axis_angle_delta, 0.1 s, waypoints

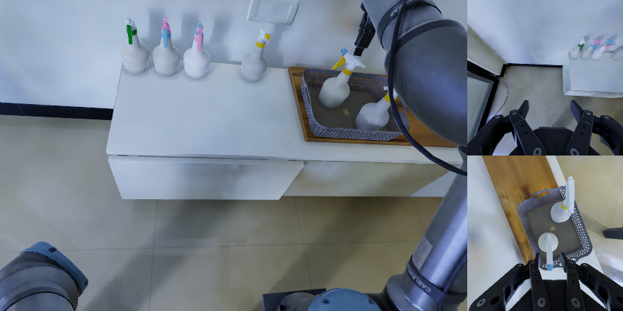R 689 -549 248, -6 -15 -99, -92 39 0, 48. L 372 371 418, 48 2 -88, 3 -100 -1, 88. Camera 10 -20 734, 52 -20 -83, -10 -98 17

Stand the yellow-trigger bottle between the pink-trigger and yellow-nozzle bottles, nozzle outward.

right position: 0.0 -0.1 -1.6; rotation: -0.32 0.93 0.20 0.2; gripper: 4.8
